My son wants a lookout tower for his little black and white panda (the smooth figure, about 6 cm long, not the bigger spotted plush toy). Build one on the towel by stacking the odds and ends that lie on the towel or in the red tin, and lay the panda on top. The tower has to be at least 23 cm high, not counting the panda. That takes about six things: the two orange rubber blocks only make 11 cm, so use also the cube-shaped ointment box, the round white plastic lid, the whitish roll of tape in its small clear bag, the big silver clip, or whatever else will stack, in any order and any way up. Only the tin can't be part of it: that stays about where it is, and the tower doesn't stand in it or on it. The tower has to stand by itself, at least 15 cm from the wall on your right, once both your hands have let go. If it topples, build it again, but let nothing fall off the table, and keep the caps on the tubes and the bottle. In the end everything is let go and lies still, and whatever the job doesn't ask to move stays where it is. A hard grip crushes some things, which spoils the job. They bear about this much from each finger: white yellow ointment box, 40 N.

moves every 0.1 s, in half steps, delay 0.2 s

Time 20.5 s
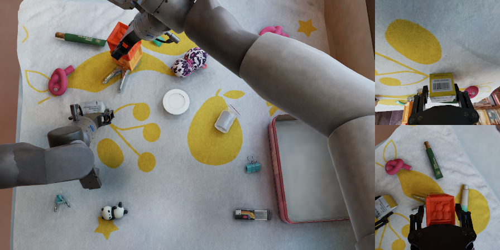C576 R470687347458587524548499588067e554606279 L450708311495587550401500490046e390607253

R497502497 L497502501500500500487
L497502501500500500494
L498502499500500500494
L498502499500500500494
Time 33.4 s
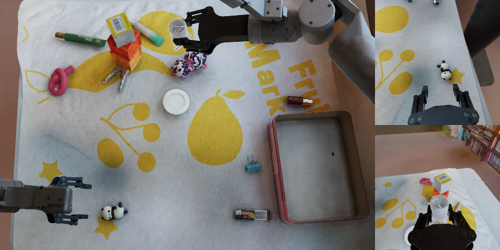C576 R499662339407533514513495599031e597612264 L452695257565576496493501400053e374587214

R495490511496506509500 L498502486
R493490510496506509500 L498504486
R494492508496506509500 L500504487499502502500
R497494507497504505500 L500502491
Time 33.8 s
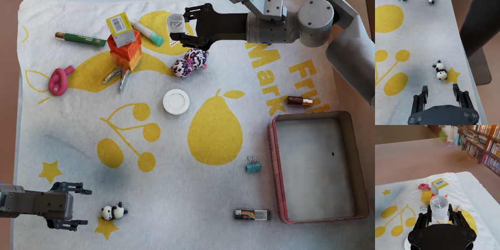C576 R498660341405528516517499599031e596613264 L452695255565576495492500400053e374587214

L500500496
hold
hold
hold
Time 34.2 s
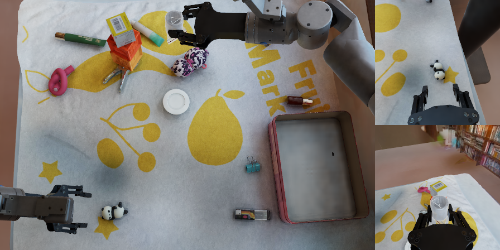C576 R498659342405526518519500598031e595614264 L452696254564577494491499400053e374587214

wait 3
R486500502
R469500505
R447498509
R435500512
R453500507
R454502505
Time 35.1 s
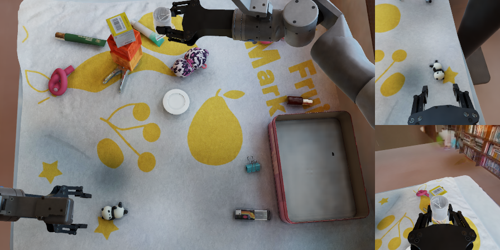C576 R488658344405525518519500598031e590615267 L452696253564577494491499400053e374587213

R441502512
R449500505
R460502506
R460504510
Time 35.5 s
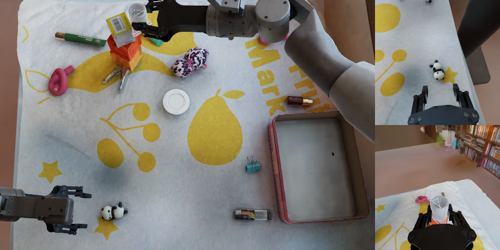C576 R479658345405525518519501598031e583616270 L452696253564577494491499400053e374587213

R455502506
R474502503
R488512503
R490520502
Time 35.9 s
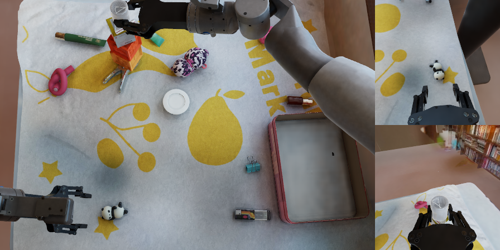C576 R470658347405525518519501598031e576616272 L452696253564577494491499400053e374587213

R489520499
R493514497
R496514498
R499516497
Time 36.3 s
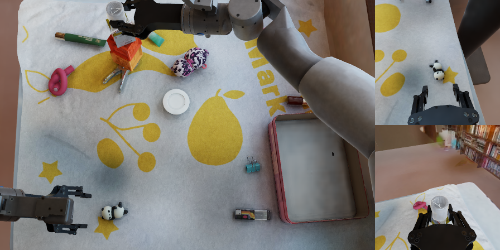C576 R469661348405526518519500598031e573617272 L452696253564577494491499400053e374587213

R500520496
R500518496
R500512496
R499508497501498498525
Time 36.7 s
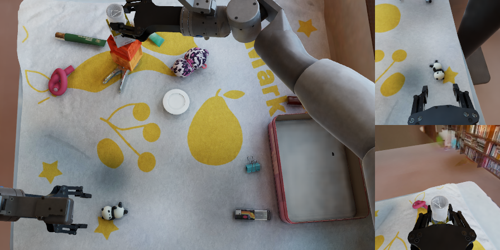C576 R468664348405526518519500598031e571618272 L452696253564577494491499400053e374587213

R499506497501498498525
R499504497500500500517e498510495
Re501510494
R500500496
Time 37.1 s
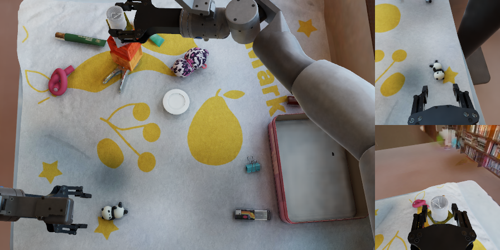C576 R468665348405526518519499598055e570618272 L452696253564577494491499400053e374587213

R500502496
R501502498
hold
hold
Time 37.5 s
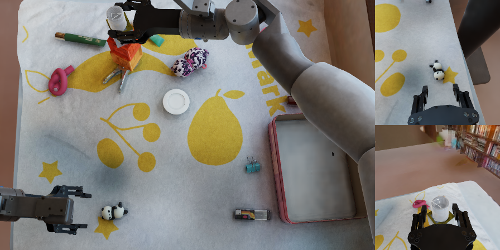C576 R468665347405526518519500598055e571619271 L452696253564577494491499400053e374587213

R517498497
R534492494
R553490491499504493500
R562486489495506487500
R562500476492508479517
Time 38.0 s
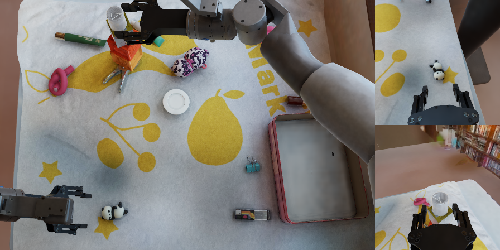C576 R474664346406528519520501598055e578618270 L452696253564577494491499400053e374587213

R557516467492512474517
R535516468495506482510
R526524468495506482500
R528540462492510479500
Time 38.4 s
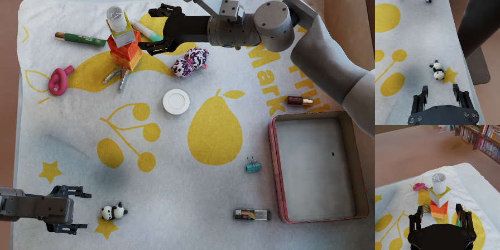C576 R485666342412542523527503596071e591615266 L452696253564577494491499400053e374587213

R528540458491508481500
R527542455492508479500
R529546456493510477500e524510476
R526542457491508481500e519512478
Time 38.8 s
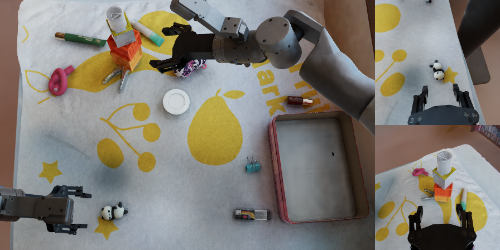C576 R492675334423558527535503594071e598613262 L452696253564577494491499400053e374587213

R524540458491510482500
R528542458492512479500
R526542457491508481500
R523538460492506483500
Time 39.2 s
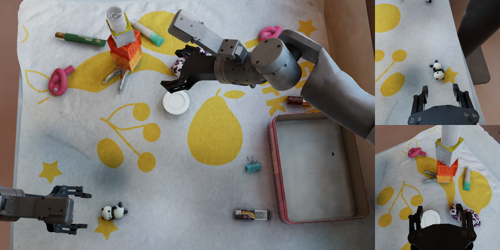C576 R497683327434569528542503591071e601615259 L452696253564577494491499400053e374587213

R521532468494508484500
R515528472495506487500
R513522477496504489500
R511518481497504492500
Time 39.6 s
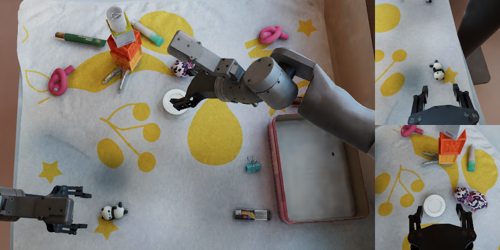C576 R502690320445579528547501588071e603616257 L452696253564577494491499400053e374587213

R506512487
R507510490497502497500
R509510491498502495500
R507510490498502495500
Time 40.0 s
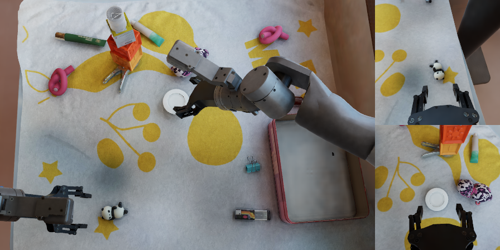C576 R504694317450582528549501587071e603617256 L452696253564577494491499400053e374587213

R505510489497502497500
R505510489497502497500
R504508491498502495500
R500504496
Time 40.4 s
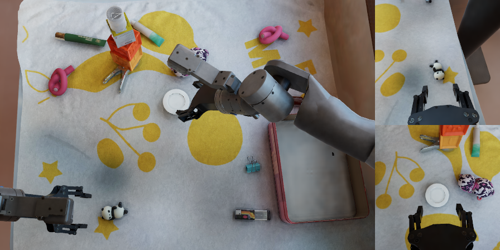C576 R506696315453584527550500586071e603617256 L452696253564577494491499400053e374587213

R495500497
hold
hold
hold
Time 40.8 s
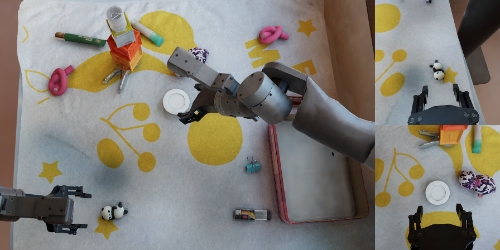C576 R507697314455585527551500586071e602618256 L452696253564577494491499400053e374587213

R489512504
R482528509
R480538510
R481538509
R483532508
R489526506
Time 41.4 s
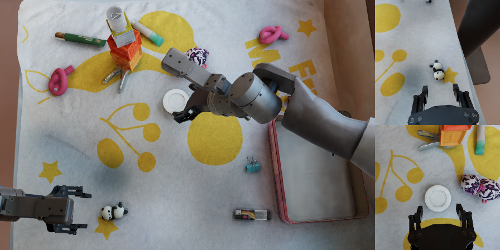C576 R503702316455585527551500586071e598620258 L452696253564577494491499400053e374587213

R492516503
R493514501
R492514503
R494514504
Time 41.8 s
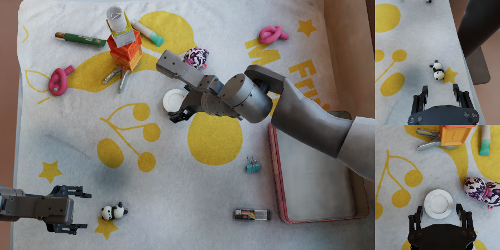C576 R501706317455585527551500586071e595622259 L452696253564577494491499400053e374587213

R494514504
R492514503
R493512501
R497506501500500500494
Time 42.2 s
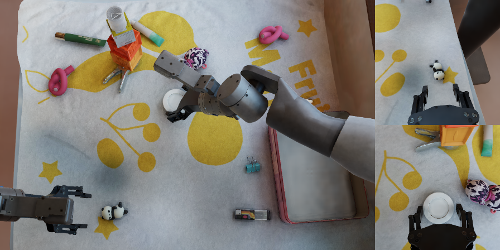C576 R499709318455585527551500586071e593623260 L452696253564577494491499400053e374587213

R500504500500500500494
R500502500500500500487
R500502500500500500487
R500502500500500500487
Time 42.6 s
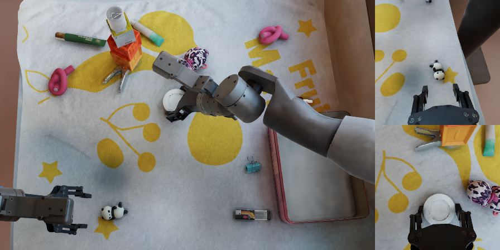C576 R499710318455585527551500586064e592624260 L452696253564577494491499400053e374587213

R500502500500500500494
R500488500500500500494
R501472498500498500494
R498442510502494501504
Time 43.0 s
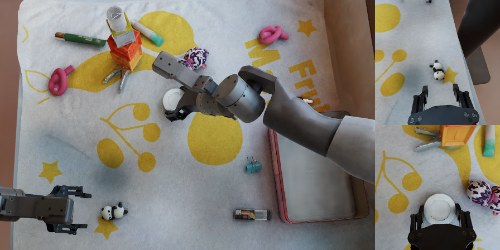C576 R499709318455585527551500586064e592623260 L452696253564577494491499400053e374587213

R495420520502490501500
R488408536502486501500
R482406549502486501500
R479404554503486499500
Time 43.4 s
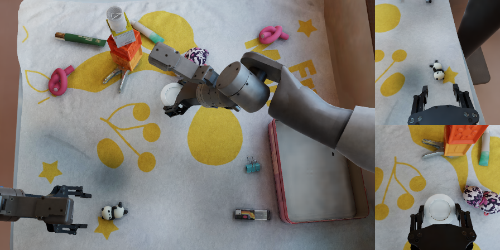C576 R497696320453585522545501589064e593617264 L452696253564577494491499400053e374587213

R478406552503484499500
R479406554504484500500
R481406555503486499500
R480406552503486499500
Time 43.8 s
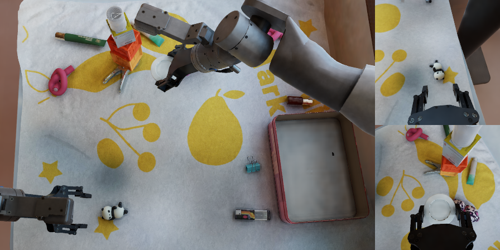C576 R492677329450585517534501594064e589605272 L452696253564577494491499400053e374587213

R479406554504486500500
R481412551503486499500
R483418547503488499500
R488438536503492499500e467468514
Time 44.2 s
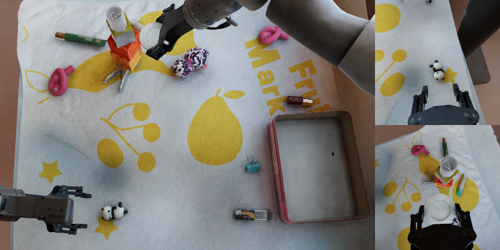C576 R489662337449585512524501597064e583595277 L452696253564577494491499400053e374587213

R493458525502494501500
R494478513
R499490506
hold
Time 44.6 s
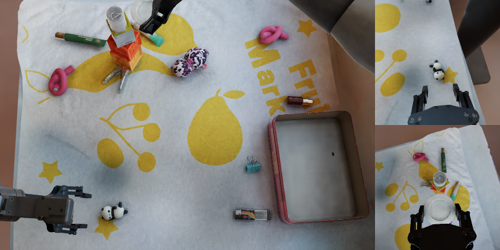C576 R486651343448585509519501598064e577588280 L452696253564577494491499400053e374587213

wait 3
R483498503 L510510498500492500500
R468500507 L517520497500484500500
R445500510 L529530489498484499500
R439500512 L531532490498486499500
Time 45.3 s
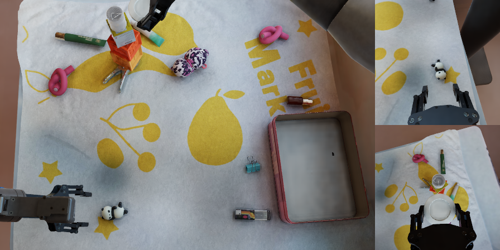C576 R483650344448585509518500598064e573588281 L453698254564577499498500400053e374588214

R447500509 L527526490499488497500
R464506507 L525526494
R473508505 L524526496
R479510502 L521522498
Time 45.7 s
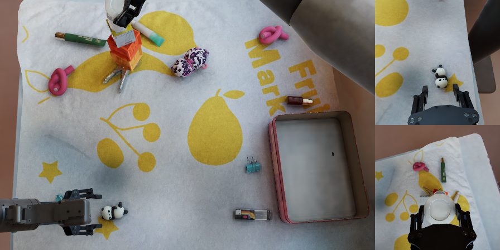C576 R474651346448585510518500598064e564588282 L458703253564577504506500400053e374591216

R484510501 L516520499
R488508501 L512514499
R494510499 L509512500
R496514498 L507512499
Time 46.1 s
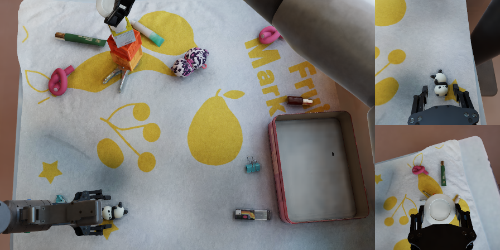C576 R469652347448585510519500598064e559589282 L462707253564576504506500400053e375596219

R498516499 L510512498
R497516501 L509512500
R497514501 L509510500
R498510499501500498514 L504508500500502500494
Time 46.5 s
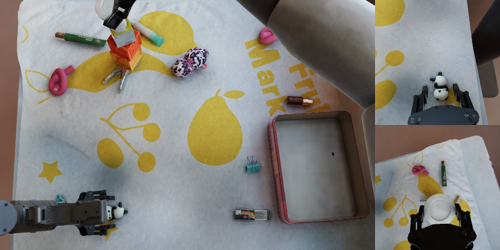C576 R469654347448585510518500598064e558590282 L464709253564576504506500400053e375598221

R500506500501500498509 L501506498500502500494
R498504499500500500507 L500502500500500500487
L501500498500500500487
L501500498500500500487
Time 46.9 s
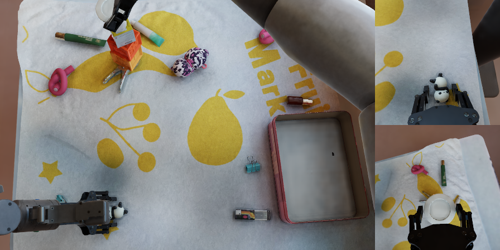C576 R469656347448585510518500598071e557590282 L464710253564577504506500400044e376599221

L503500499500500500487
L502500501500500500487
L503500499500500500487
L500500500500500500487
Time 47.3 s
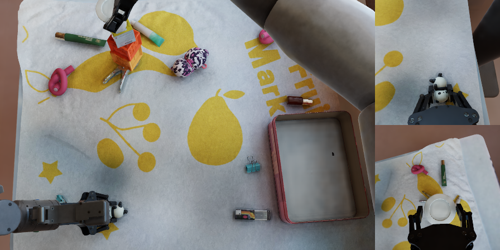C576 R469656347448585510518500598072e557590282 L464710253564577504506500400029e376599221

L500500500500500500494
L500500500500500500494
R505496498 L500484500500500500494
R510492498 L500466500500500500504
